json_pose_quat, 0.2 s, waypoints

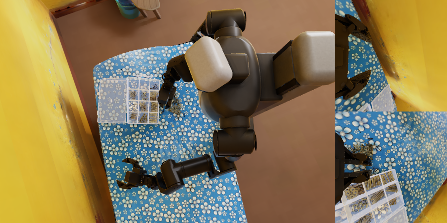R 252 -10 39, 16 44 -88, 94 -34 -1, 11. L 495 337 128, 79 -21 -57, -28 -96 -2, 92. Camera 237 271 1433, 0 -18 -98, -100 3 0
{"right": {"position": [0.252, -0.010, 0.039], "rotation": [0.140, -0.796, -0.556, -0.195], "gripper": 0.011}, "left": {"position": [0.495, 0.337, 0.128], "rotation": [0.054, 0.876, -0.129, 0.462], "gripper": 0.092}}

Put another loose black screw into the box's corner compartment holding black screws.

{"right": {"position": [0.253, -0.009, 0.039], "rotation": [0.140, -0.795, -0.558, -0.195]}}
